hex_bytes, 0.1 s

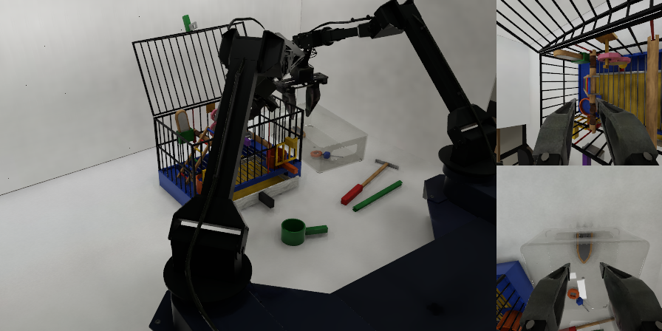R 147 597 1335, 3 100 -1, 89 -2 45, 44. L -53 488 1061, -69 72 -4, 62 63 47, 28. Camera 668, 0 50 87, 100 0 0

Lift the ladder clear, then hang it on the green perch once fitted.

8008008008008008005AD7FE80281C8008008009B5
